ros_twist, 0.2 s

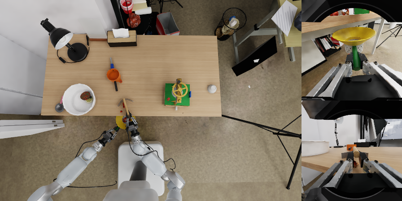R 535 60 44, 94 29 19, 30 -95 -1, 16. L 420 146 -90, 67 -68 -31, -71 -70 0, 16. Camera 474 -110 1127, 13 0 -99, -2 -100 0

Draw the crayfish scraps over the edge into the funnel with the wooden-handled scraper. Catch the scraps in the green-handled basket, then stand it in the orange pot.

right_twist: {linear: {x: -0.096, y: -0.001, z: 0.001}, angular: {x: -0.02, y: 0.01, z: 0.10}}
right_gripper: {position: 0.000}
left_twist: {linear: {x: 0.000, y: -0.003, z: -0.002}, angular: {x: 0.01, y: 0.00, z: -0.01}}
left_gripper: {position: 0.000}
